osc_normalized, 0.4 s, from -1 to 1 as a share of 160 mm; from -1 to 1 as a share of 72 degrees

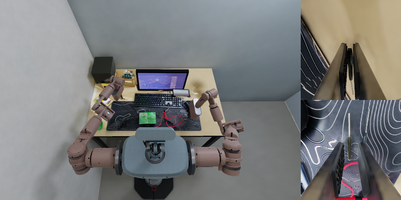R 418 -310 55, -1 16 -99, -100 0 1, 16. L 635 308 13, 7 -2 -100, 94 -34 8, 6. Camera -154 14 1321, 50 1 -86, -1 -100 -1

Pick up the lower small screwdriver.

[0.006, -0.011, 0.008, 0.000, 0.000, 0.000, 0.65, -0.022, -0.020, 0.179, -0.001, -0.004, 0.002, 1.00]
